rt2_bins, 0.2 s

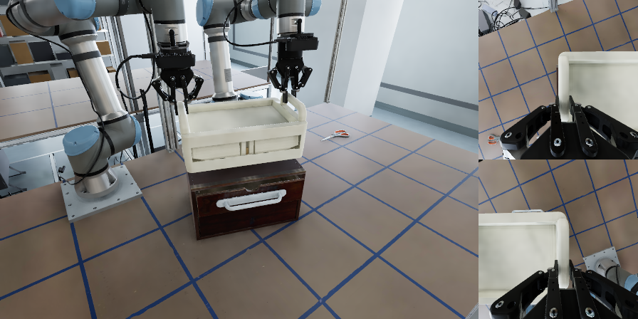R 320 -127 389, 0 0 -100, -36 -93 0, 23. L 431 177 392, 19 -7 -98, -36 -93 0, 23. Camera 981 -400 658, -69 49 -53, 58 82 0

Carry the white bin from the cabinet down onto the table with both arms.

0 128 128 128 128 128 128 255 128 128 128 128 128 128 253
